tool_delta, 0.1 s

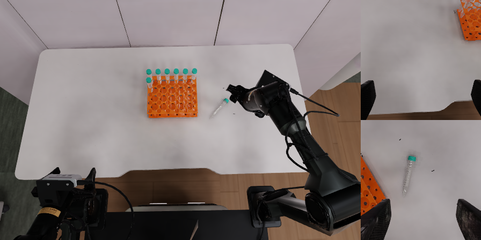R 220 709 289, 0 95 31, 86 16 -49, 68. L -303 685 58, 3 63 78, 100 -3 -1, 99. Camera 921, 1 95 30, 100 -1 0

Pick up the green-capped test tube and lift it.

R503467565488493513491
